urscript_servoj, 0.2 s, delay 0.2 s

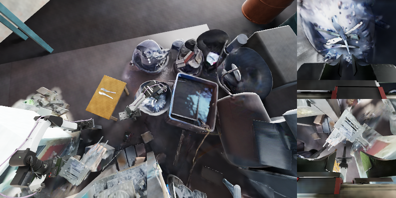R joints -10 86 111 -87 -4 -9, 276 -273 589, 48 -1 -88, -1 -100 0, 87. L joints 114 144 73 -25 -13 -114, -154 558 95, -17 -17 -97, -74 68 1, 29. Camera 221 358 1477, -26 7 -96, 24 97 1
servoj([-0.1779, 1.4923, 1.9398, -1.5262, -0.0782, -0.1537]) # right
rq_move(0) # right
servoj([1.9933, 2.5094, 1.2744, -0.4277, -0.2334, -1.9897]) # left
rq_move(169) # left

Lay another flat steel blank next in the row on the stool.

servoj([2.0072, 2.6323, 1.3098, -0.3863, -0.2518, -2.0397]) # left
rq_move(170) # left
